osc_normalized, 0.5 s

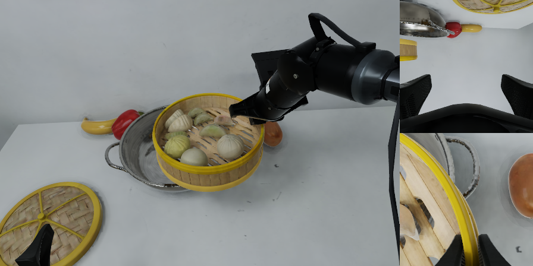R 445 -81 165, 50 19 -85, 25 -97 -7, 8. L 183 299 193, 98 4 -20, -4 100 -3, 100. Camera 9 7 551, 72 5 -70, 1 -100 -7

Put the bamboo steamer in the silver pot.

[0.330, 0.365, -0.111, 0.007, 0.006, -0.083, 1.00, 0.000, 0.000, 0.000, 0.000, 0.000, 0.000, -1.00]
